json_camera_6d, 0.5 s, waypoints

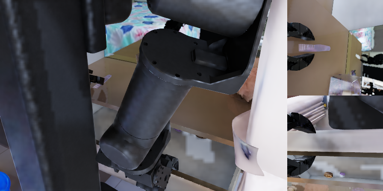R 69 231 721, 33 39 86, 36 -89 26, 63. L -195 -61 1092, 27 9 96, 95 16 -28, 40. Camera 604, 0 -88 -47
{"right": {"position": [0.069, 0.231, 0.721], "rotation": [-0.871, -0.226, 0.436, 0.364, -0.893, 0.265], "gripper": 0.063}, "left": {"position": [-0.195, -0.061, 1.092], "rotation": [0.179, -0.983, 0.040, 0.945, 0.160, -0.285], "gripper": 0.040}}

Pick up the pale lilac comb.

{"right": {"position": [0.063, 0.237, 0.715], "rotation": [-0.870, -0.230, 0.437, 0.377, -0.880, 0.288], "gripper": 0.061}, "left": {"position": [-0.193, -0.050, 1.097], "rotation": [0.175, -0.984, 0.039, 0.947, 0.158, -0.280], "gripper": 0.000}}
